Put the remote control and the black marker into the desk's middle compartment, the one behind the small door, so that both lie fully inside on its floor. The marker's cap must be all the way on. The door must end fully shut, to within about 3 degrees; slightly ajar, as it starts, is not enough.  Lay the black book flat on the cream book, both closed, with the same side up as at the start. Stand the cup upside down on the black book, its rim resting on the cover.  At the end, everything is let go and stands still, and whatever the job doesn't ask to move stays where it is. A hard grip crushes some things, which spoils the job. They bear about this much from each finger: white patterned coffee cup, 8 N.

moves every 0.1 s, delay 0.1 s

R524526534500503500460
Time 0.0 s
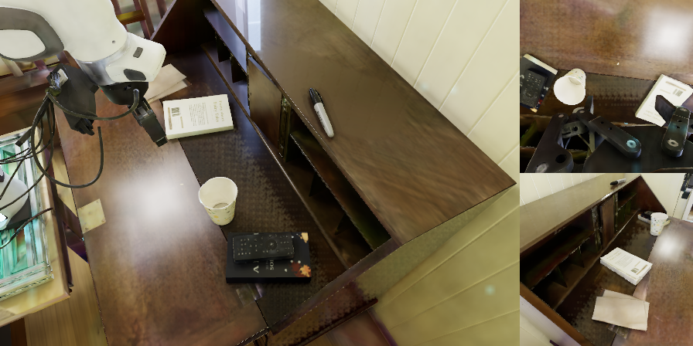C557 R445635364511599505444502583088e325534352

R548552569500507499460
R559567584501509499460
R562574583500510501460
R559574568500512501460
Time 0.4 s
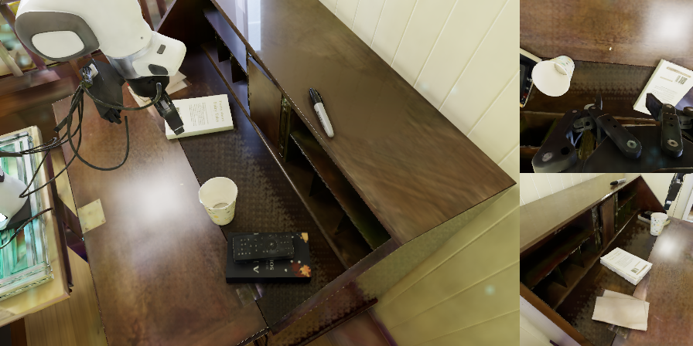C557 R454646381513599506449502586062e336535358

R558570557501514500460
R555568550502515498460
R552569548503516498461
R546567543503515498471
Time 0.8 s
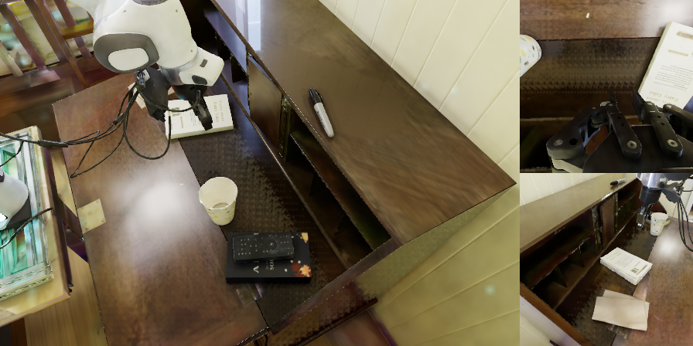C557 R467667398514599505459501591025e359542371

R541565540502514498480
R529555528502509498489
R518545518501505498500
R510532513501503499500
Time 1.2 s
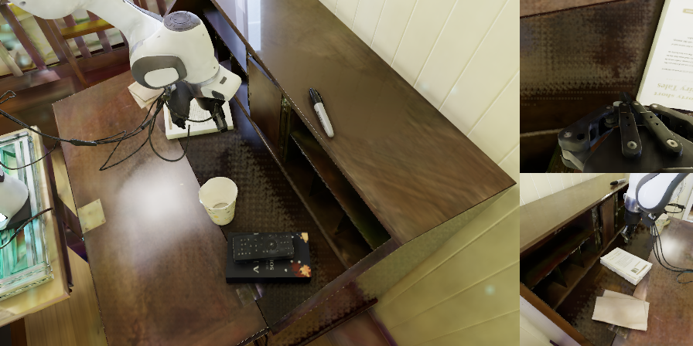C557 R475687408516599504470501595001e374553380

R506522512
R506509519
R506501525
R509497526
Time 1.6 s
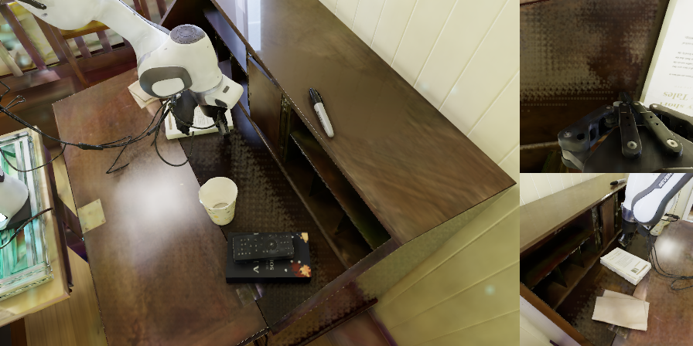C557 R475694411516599504470501596001e378557383

R510496524
R508497513
R505499503
R506475493500501500500
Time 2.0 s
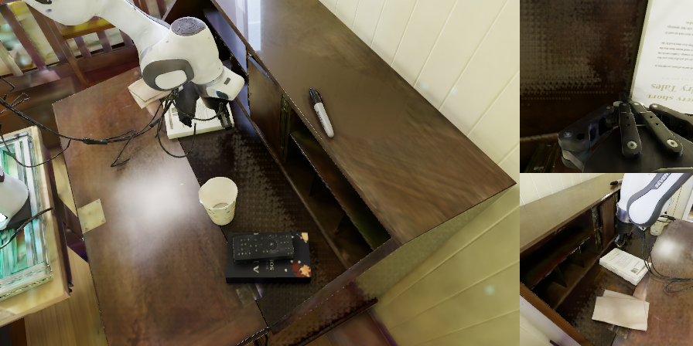C557 R477693417517598505471500596001e378558385

R508450487
R509443488501501497500
R506443491501501495500
R502454497501501492540
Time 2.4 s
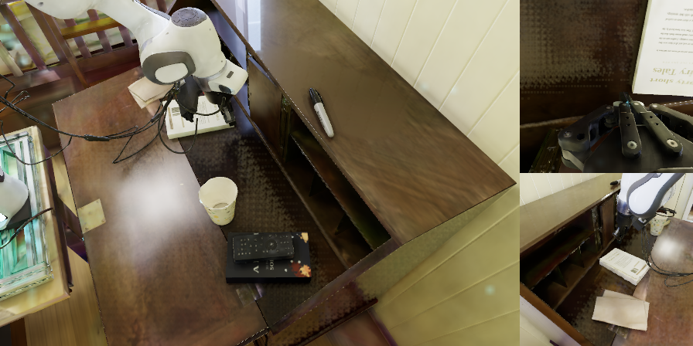C557 R481684415520598506472500596001e376555384

R498467499501501491540
R497472501501502490540
R498474501501502489540
R499472500502502489540
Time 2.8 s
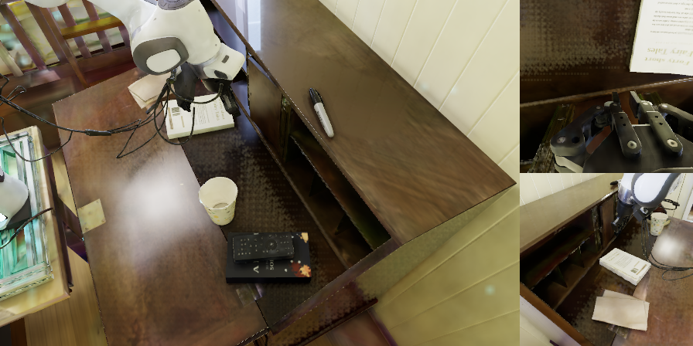C557 R484673415529595507473501596025e371551382

R500470500502502489540
R500468499502502489540
R500468499503502489540
R500468500503502490533
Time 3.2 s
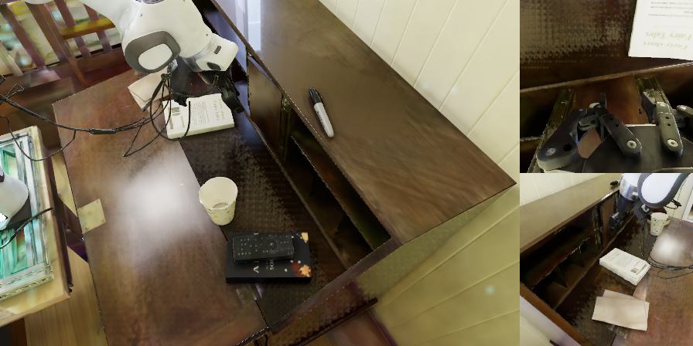C557 R486666417540591509475502597060e367548381

R499469500503502490524
R500469500503502490515
R499470500504501490507
R498476500503501493500
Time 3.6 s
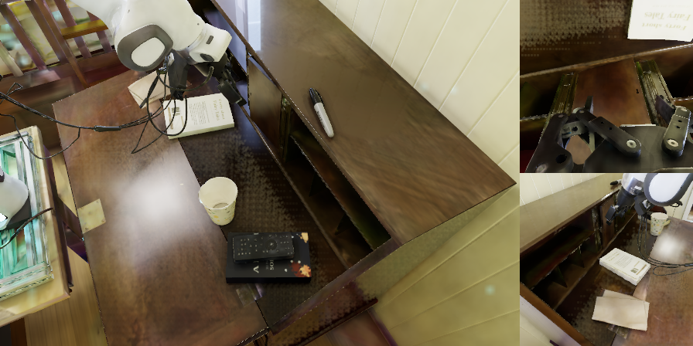C557 R489659417549586510477501597088e364546380

R496482498503501495500
R495487498502500497500
R494491498
R494493498
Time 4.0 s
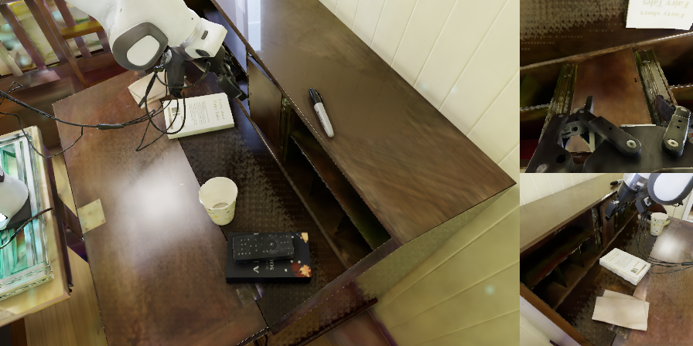C557 R490655418554584512478500598088e363545380

R494494498
R494494498
R494494498
R495494498
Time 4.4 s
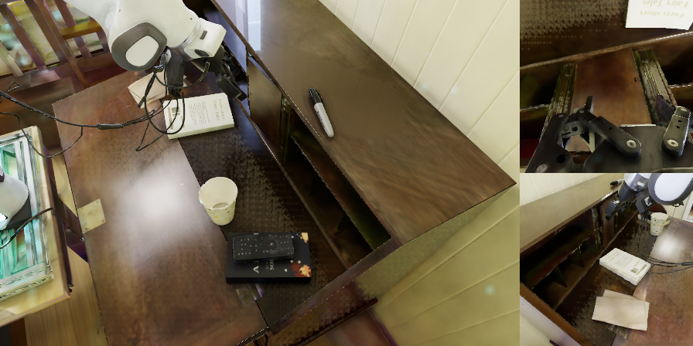C557 R489654418554583512478500597088e362545379

R496496498
R498497498
hold
hold
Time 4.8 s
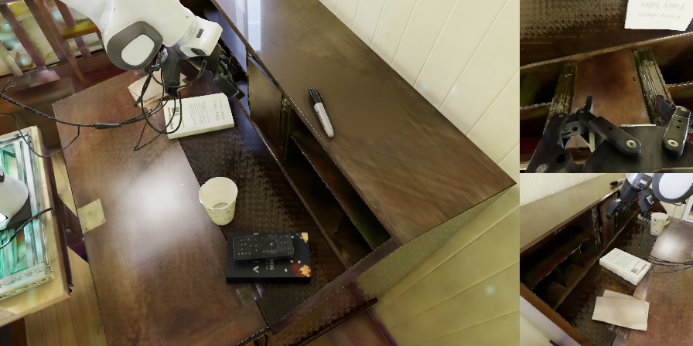C557 R488653417554583513477500597088e361544378

R501502500
R502502501
R502501501
R502501501
R502501501
R502501501
R502501501
R502501501
R514503508
R527506515
R532507515499501500500
R533509512
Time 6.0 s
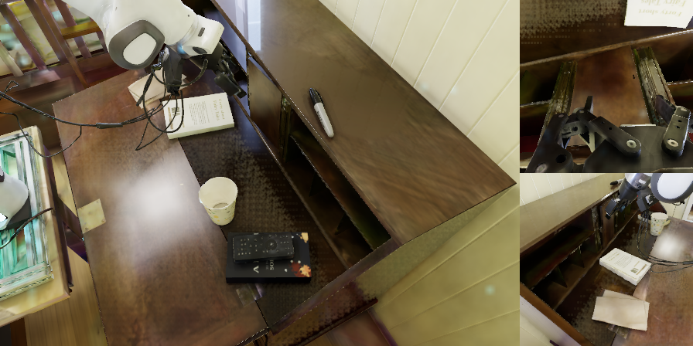C557 R490652419555582513477500597088e362545379

R525508500
R517506490
R509504491
R503502497
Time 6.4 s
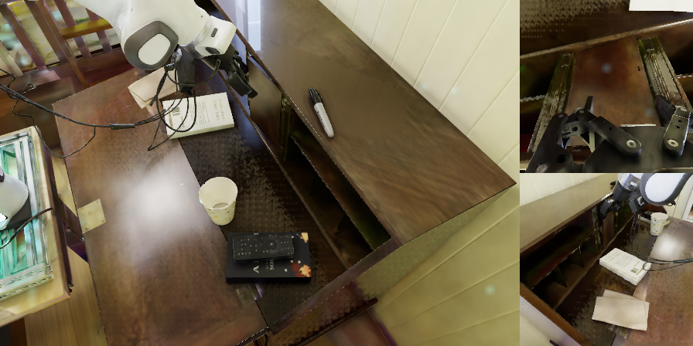C557 R496654419556582512478501598088e366548381

R493501491
R483501484
R478501480
R474501476
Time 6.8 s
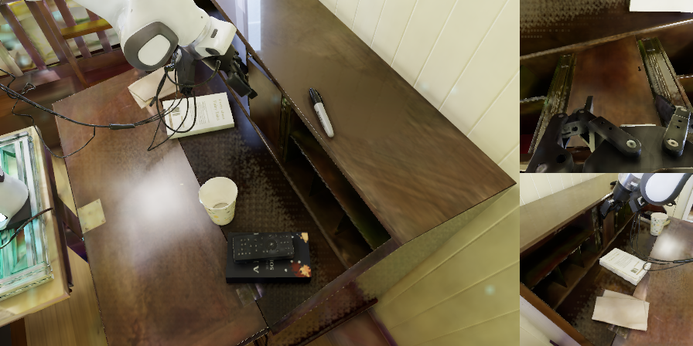C557 R495654419556582512478501598088e366547381

R473500473
R473500471
R473498476499502503500
R473496481499505505500
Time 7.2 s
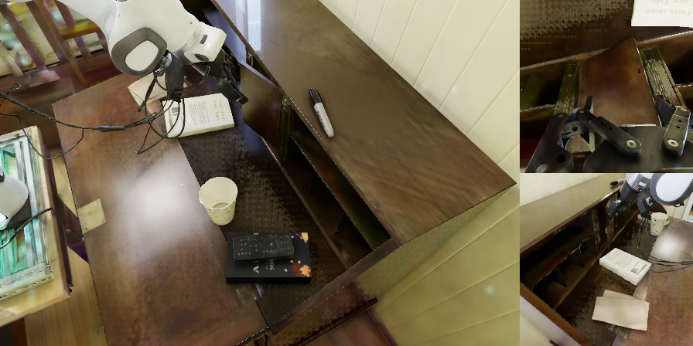C557 R490655414555583512479500598088e362545378

R475491499498515512500
R476487516498523519500
R491481522499520516500
R508477521499513510500
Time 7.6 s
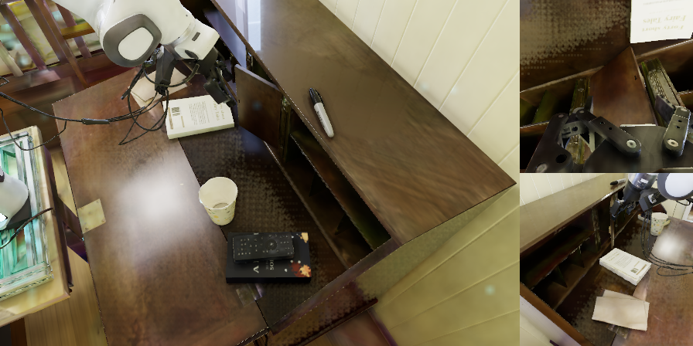C557 R483654414547588504493500600088e358543378

R526481501499506504500
R537488485499501502500
R535496472
R530500465499498503500
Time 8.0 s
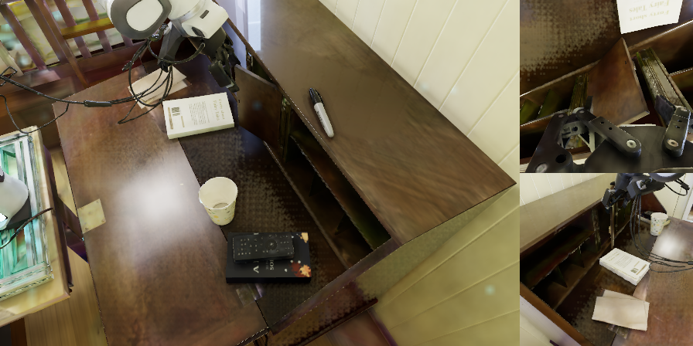C557 R488647415544590500500500600088e358543379

R509503463499495505500
R493503459500492507500
R481503459500488511500
R472502459501484513500
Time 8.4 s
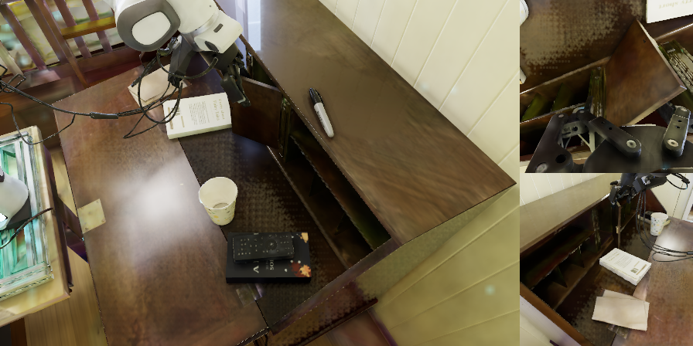C557 R494648402542591499497502600088e361544378

R474499457501482513500
R479497457502481511500
R488496459503481507500
R495497463503482504500
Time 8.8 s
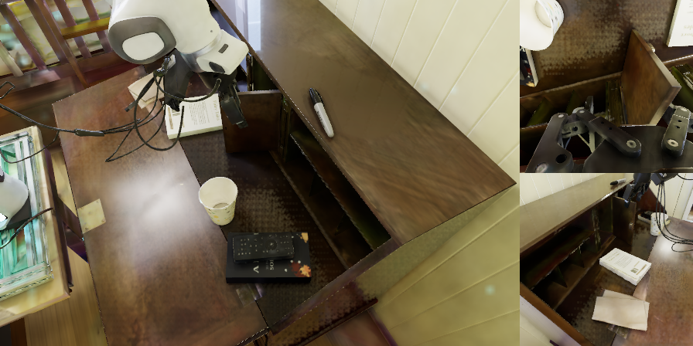C557 R490649386533595503482504598088e361543372

R499497471503484502500
R502498479503486502500
R496496487504489502500
R491494492504492502500
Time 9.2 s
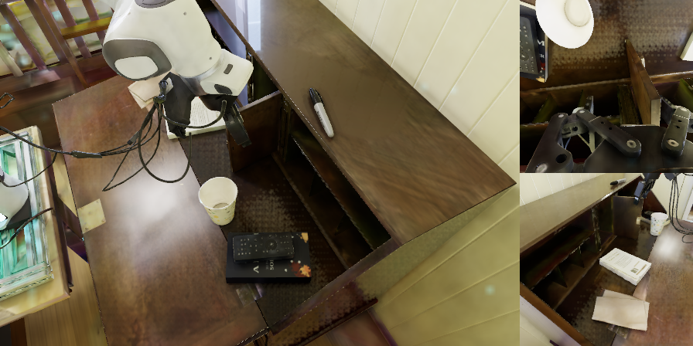C557 R491649374531595506469504595088e361542368

R467492490505493501500
R443490485506494500500
R428498472508491497500
R422505459510488493500
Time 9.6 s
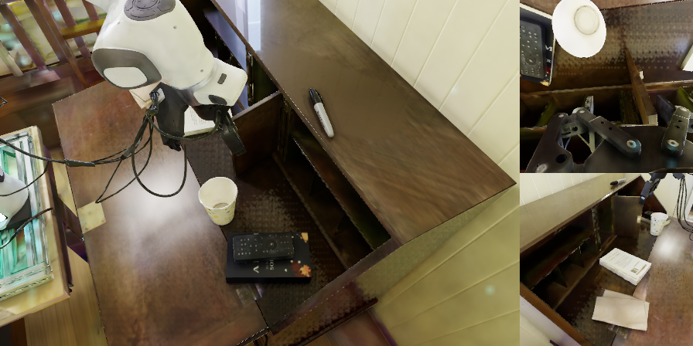C557 R485649369530595509465502594088e357540365

R425514449511485490460
R443513462510487491460
R449516463509487490460
R466510479507489491461
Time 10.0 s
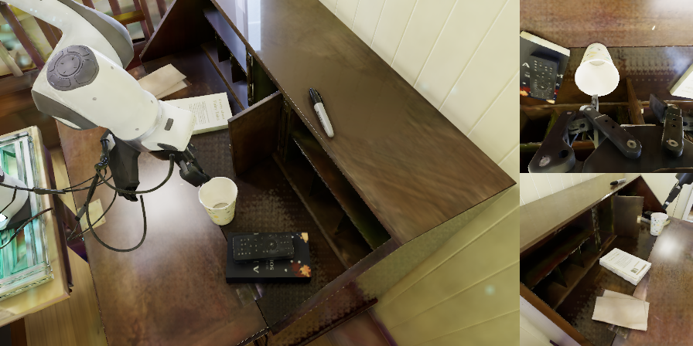C557 R466654353533592520455497589071e345536356

R472516476507487490470
R482511483506490492479
R481519475507487490488
R488528476508483490500
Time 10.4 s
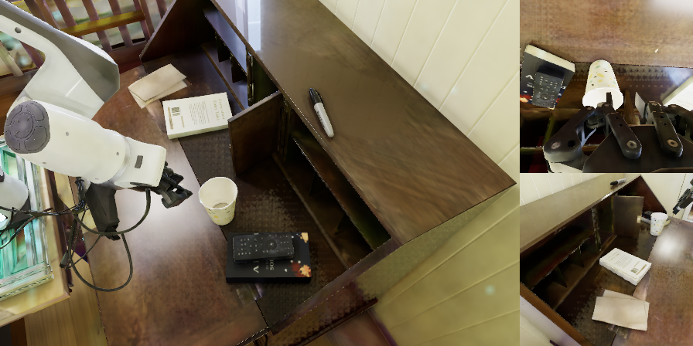C557 R458659344537588528446496584037e343536353

R495526481507484491500
R505537476506482490500
R523548476506478488500
R537562473507473486500
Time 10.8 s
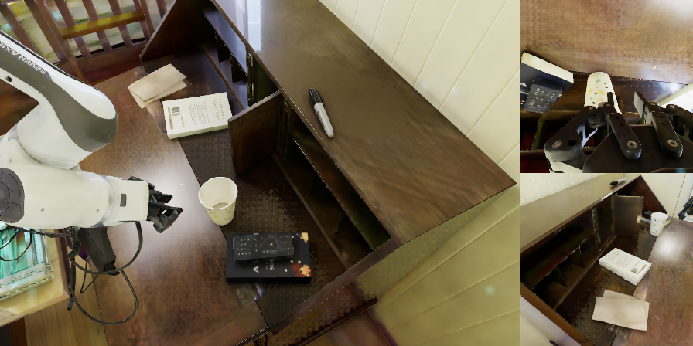C557 R453667338539582542433494574036e350538353

R541560475505477488500
R542555481502482491500
R534539493501488494500
R528520502501492495500
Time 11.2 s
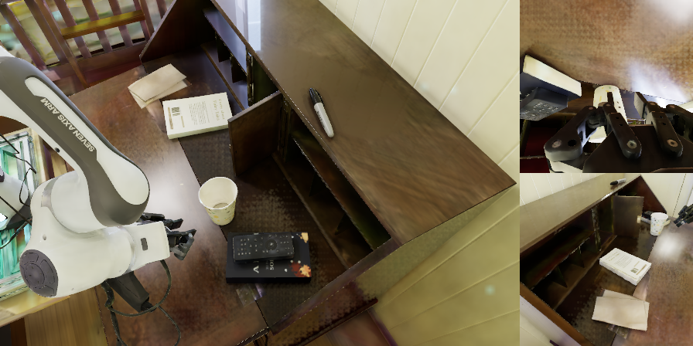C557 R458682330536577553420497559036e373549357

R522505504502496495500
R518495503502498494500
R514492502503499494500
R512493502503499494500
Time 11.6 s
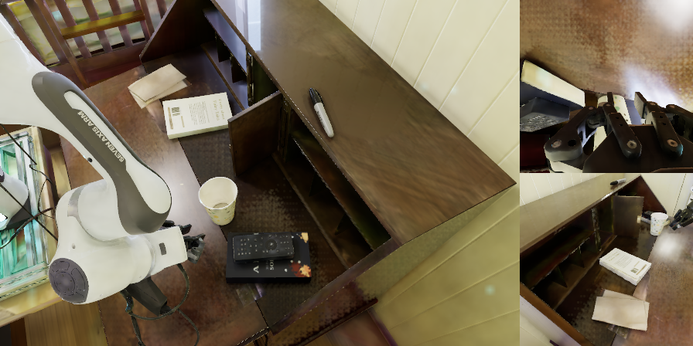C557 R462687331534577554417497555036e380554359

R509495502503500496500
R505498501502500497500
R503500501
R501501501
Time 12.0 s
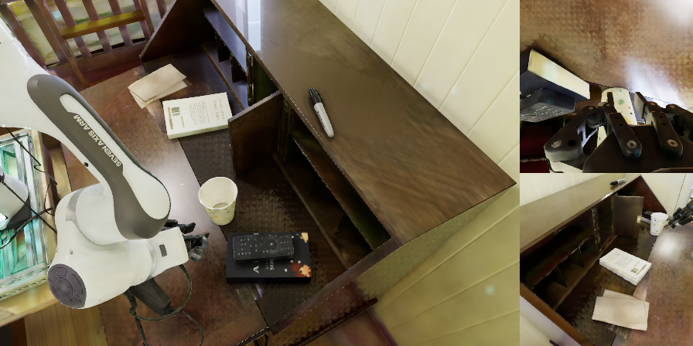C557 R464685331537574556417500555036e380554358

R500502501
R500502501
hold
hold
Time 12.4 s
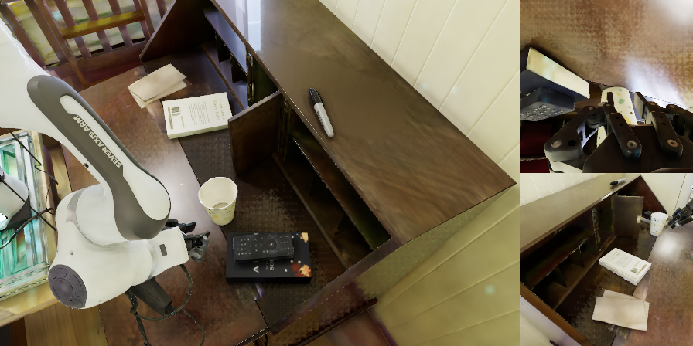C557 R464685331537574556416500555036e380554357

hold
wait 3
R508513512
R516526524
R518529528
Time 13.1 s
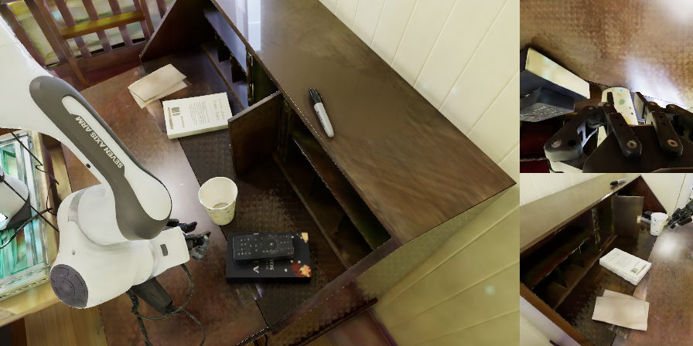C557 R466686333538573557417500555036e381555358

R516528525498499501500
R512519519497496501500
R510509515496494501500
R508502516497489500500
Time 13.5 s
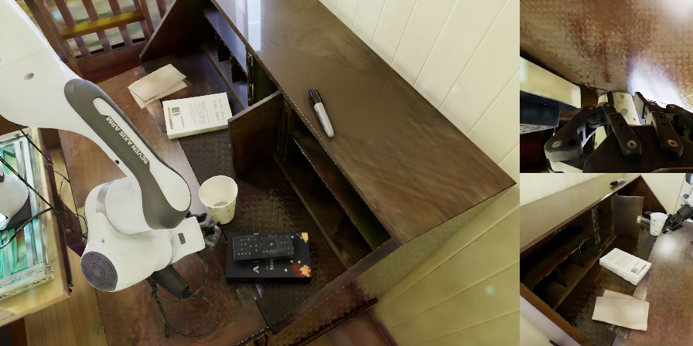C557 R470693342536573559415498553036e385559361

R505499520497485500500
R502499523497481501500
R500500525498480501500
R500502522498481501500
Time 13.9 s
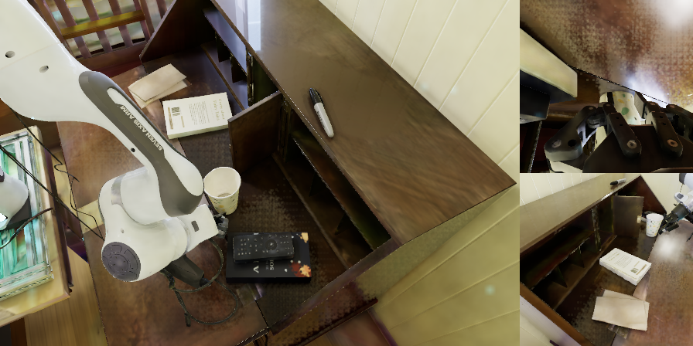C557 R472692348529573562409500542036e387561362

R499503519498483501500
R497503508498490502500
R496503499498496502500
R489483475499500502500
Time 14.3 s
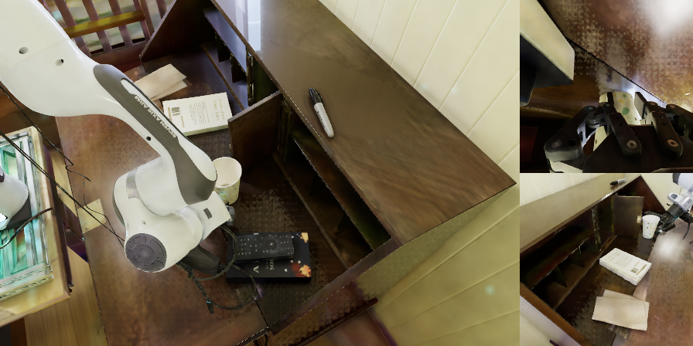C557 R474693353522573564405501531036e388562363

R483462454499502501500
R483452445500507500500
R485447446502512499500
R489452456503519499540
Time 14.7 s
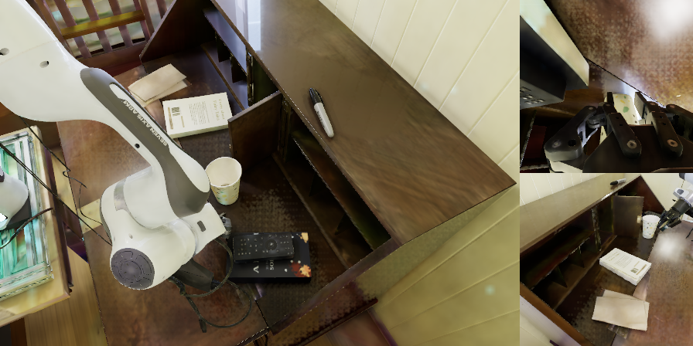C557 R473687341524575562406502534036e386561360

R490460465504524500540
R498472476503531501540
R507481483501536502540
R513488490500540504532
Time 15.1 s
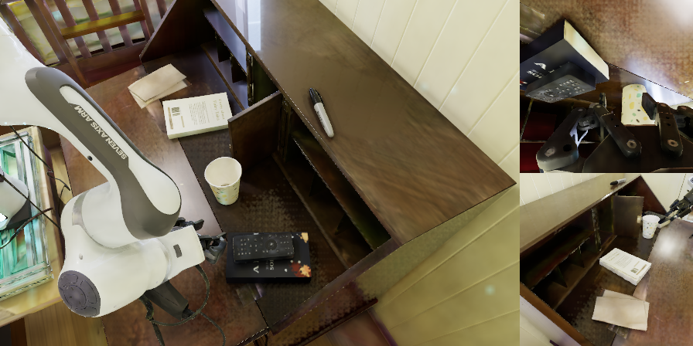C557 R474677327540572556417503556061e380555356

R516492495499543506523
R516492497499543507515
R515491495500543507506
R514490492500543506500
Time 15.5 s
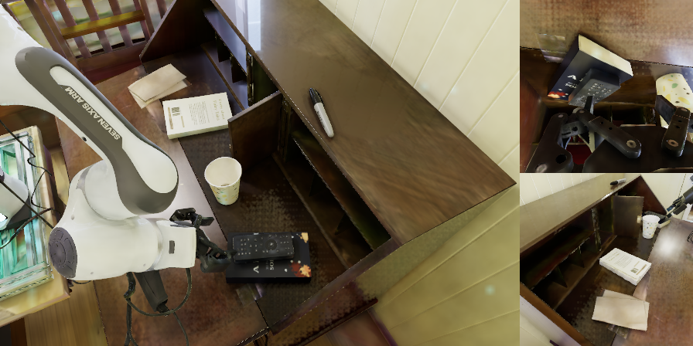C557 R482676323556575534447501585088e377552360

R514490487500543505500
R509490489500534504500
R507491491500524502500
R503493493499515501500
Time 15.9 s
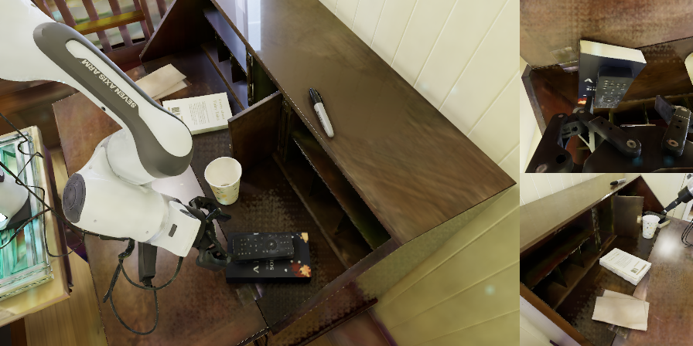C557 R486674321561578512481499598088e376552366

R500496492499509501500
R499498493499505501500
R499498495499504501500
R499498495498503501500
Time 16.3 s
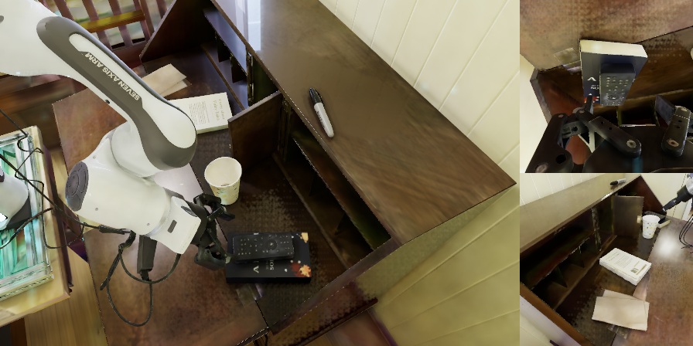C557 R487673320561579508489499599088e376552367

R499498495498503501500
R499499497
hold
hold
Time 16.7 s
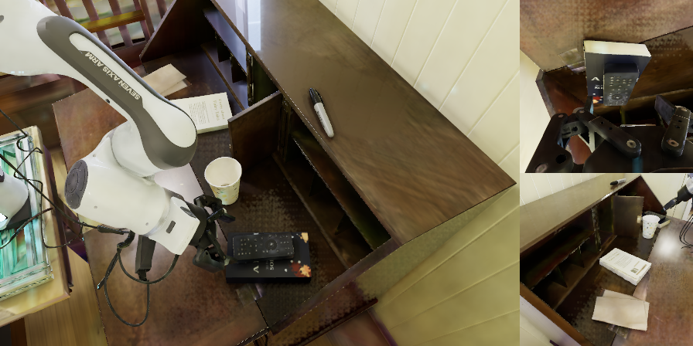C557 R487673319561579505492500600088e376552367

hold
hold
hold
hold
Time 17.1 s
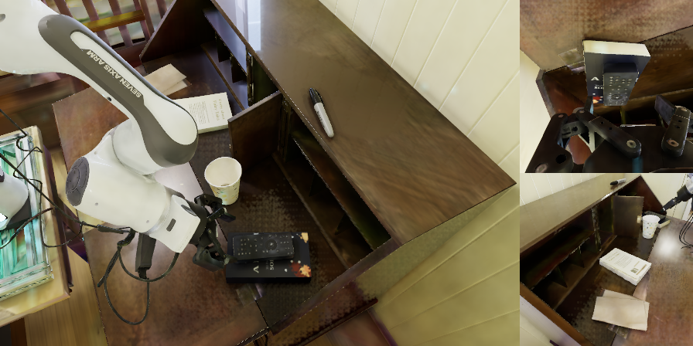C557 R487673319561579505492500600088e376552367

hold
R506520501
R514539502
R516544501
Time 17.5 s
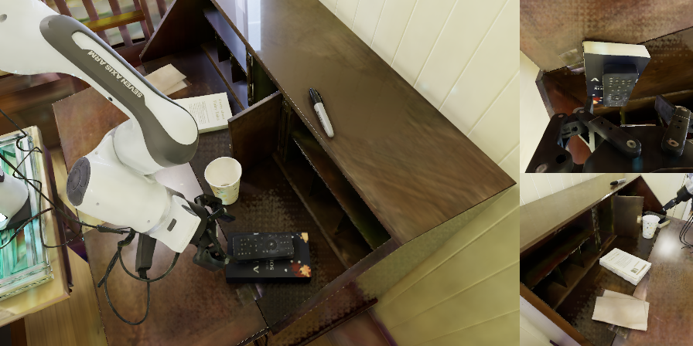C557 R487674319561579505492500600088e378553368

R517544500
R514533498
R513521497501498497500
R510506497501498496500
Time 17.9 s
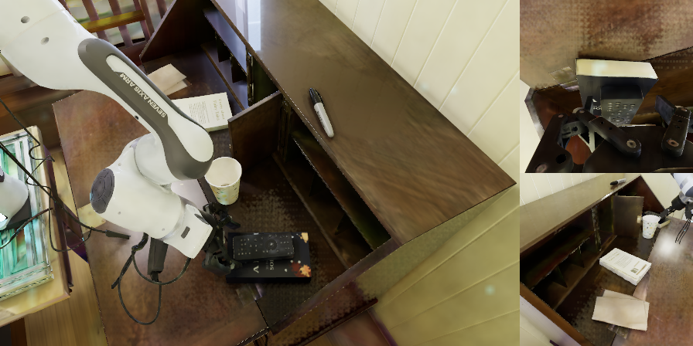C557 R489686320558581503493501600088e385560370

R508496498502498496500
R507493499502498496460
R506493501502498496460
R505494502502498496460
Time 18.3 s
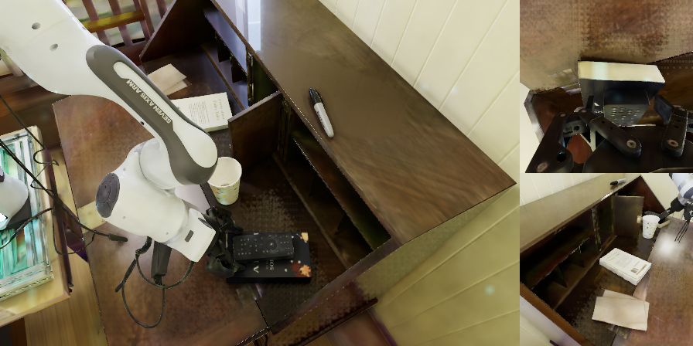C557 R490688319559581503493502600080e387562370

R504495502502498496460
R504495502502498496460
R504495502502498496460
R503495502502498497460
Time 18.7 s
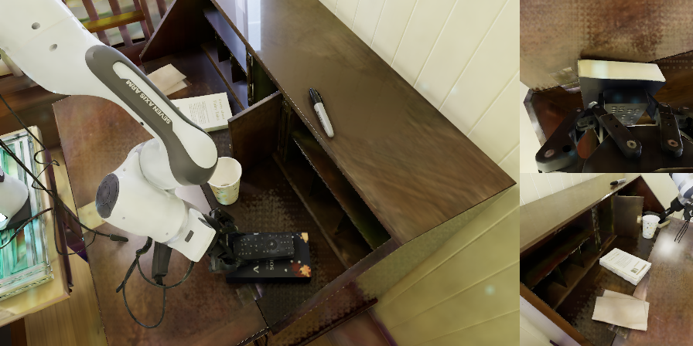C557 R491688319559580503493501600059e387562370

R502495501502499498460
R501496501
R501496501
R500496502
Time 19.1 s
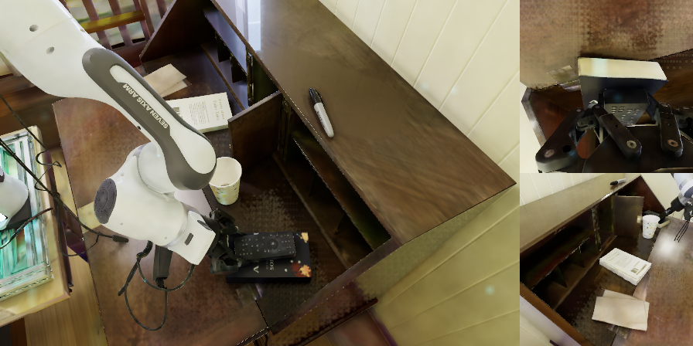C557 R491687319561579505491500600059e387561369

R500497502
R491466506500496501490
R483436509501492502490
R467417516502486503490
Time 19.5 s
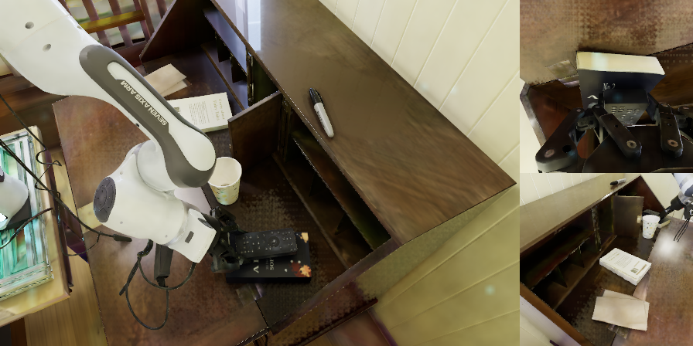C557 R492684320561579507489500599059e384559368

R452407524504482504490
R439414534506480505490
R432425541508479507490
R429443549507483509490
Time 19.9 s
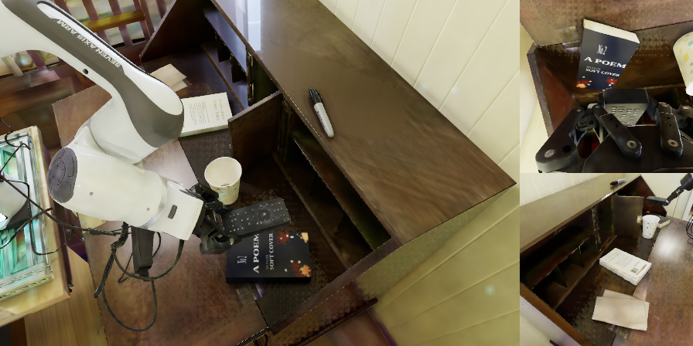C557 R485658323557581517471501596059e365544361

R429457554505487510490
R429475562503492512490
R430488567501496514490
R429501572498500515490
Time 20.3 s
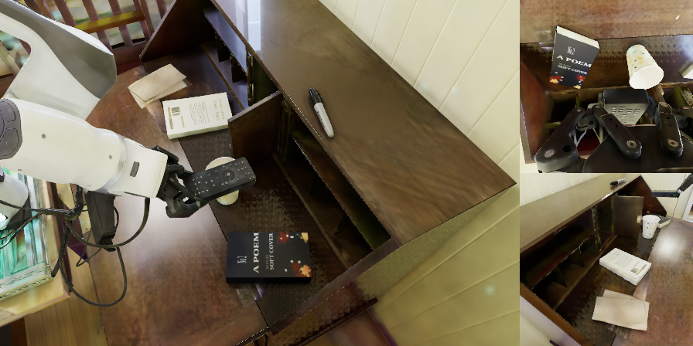C557 R467643337546585527458494590059e339536351

R429510571496503516490
R433516568495505516490
R437518564495506515490
R450521557495507512490
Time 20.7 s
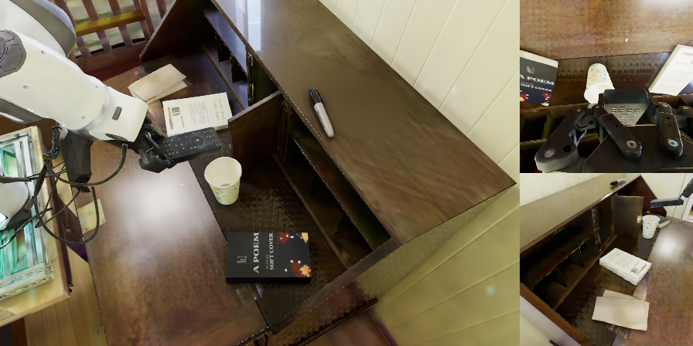C557 R449644360533591525458491590059e323535350

R462522552495508510490
R479526547496509506490
R493529544497509503490
R511534540497510498490
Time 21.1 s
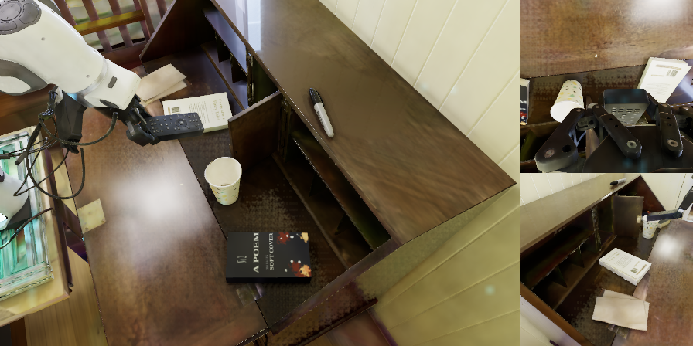C557 R439649378526594520463490592059e319534353

R525539539498510495490
R541546538498510492490
R552551538499510490490
R564555537500511488490
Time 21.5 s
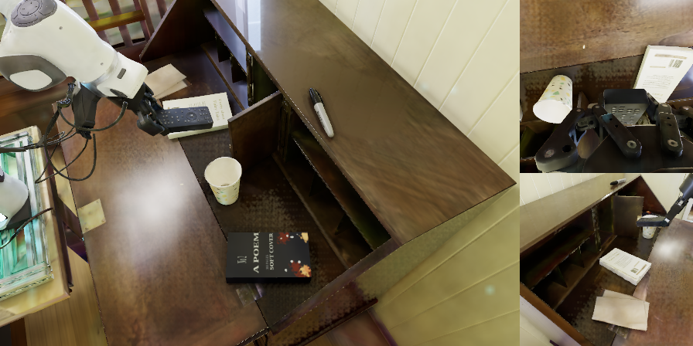C557 R444656388535592517469495595059e328534358

R573557537501511487490
R576559538501510486490
R577560539501510486490
R576560539500510485490
